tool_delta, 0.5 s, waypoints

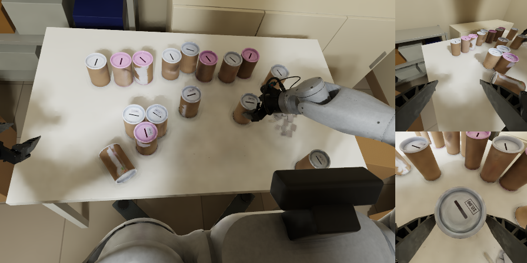R 298 778 523, -44 82 37, 64 0 76, 81. L -358 678 319, 33 58 74, 92 -1 -40, 83. Camera 856, 12 88 46, 99 -14 0

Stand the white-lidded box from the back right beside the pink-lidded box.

R499498510500500500478
